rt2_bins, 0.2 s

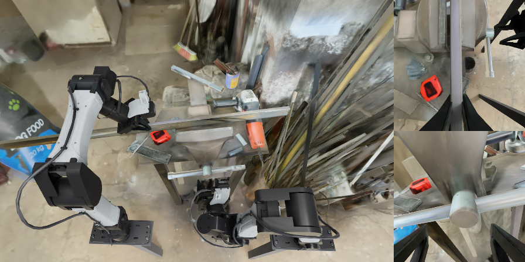R 167 13 53, 95 25 -18, 20 -94 -27, 67. L 289 216 240, 7 -60 -80, -99 -12 0, 10. Camera -120 39 892, 52 2 -86, 3 -100 -1

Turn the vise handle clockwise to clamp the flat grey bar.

0 128 128 128 128 128 128 83 128 128 128 128 128 128 255
